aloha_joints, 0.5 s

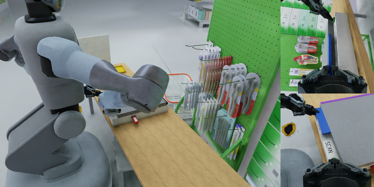R joints 26 33 -111 132 59 -11 18, 235 -26 506, 21 62 -76, 95 -32 0, 0. L joints 111 -51 -28 -102 79 -24 -43, 243 174 512, 73 -68 -9, -12 0 -99, 10. Camera -36 -909 1229, 38 75 -54, 89 -45 0
[1.939, -0.891, -0.483, -1.773, 1.381, -0.422, -0.743, 0.09, 0.449, 0.573, -1.945, 2.311, 1.023, -0.197, 0.320, 0.00]

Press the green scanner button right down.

[1.939, -0.891, -0.483, -1.773, 1.381, -0.422, -0.743, 0.08, 0.557, 0.456, -1.977, 2.378, 1.004, -0.254, 0.233, 0.00]
